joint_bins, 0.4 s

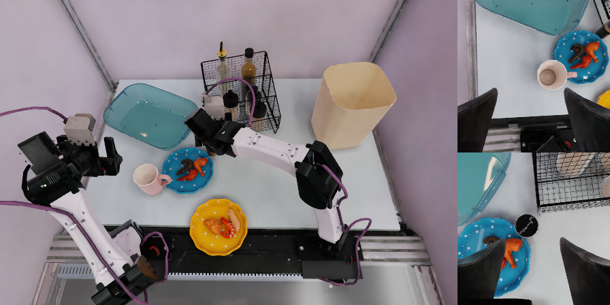R joints 57 113 96 -33 36 37, 342 67 167, 78 13 -61, 12 -99 -6, 70. L joints 38 47 72 -70 33 28, 186 354 290, 81 -7 -58, -8 -100 1, 86. Camera -198 -23 943, 52 4 -86, 1 -100 -4

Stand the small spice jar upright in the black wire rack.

132 140 135 123 134 136 208 128 128 128 128 128 128 255
